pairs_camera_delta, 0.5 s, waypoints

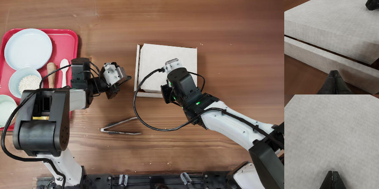R 94 -48 875, -25 -39 89, 93 -36 10, 0. L -52 -58 904, 84 -23 49, 38 89 -24, 0. Camera 905, -1 -29 -96

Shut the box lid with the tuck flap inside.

R: position x=-1 y=+7 z=+10 rotation rx=-1.2 ry=+0.8 rz=+0.1 | L: position x=+4 y=+14 z=+16 rotation rx=-1.7 ry=+1.2 rz=+0.7
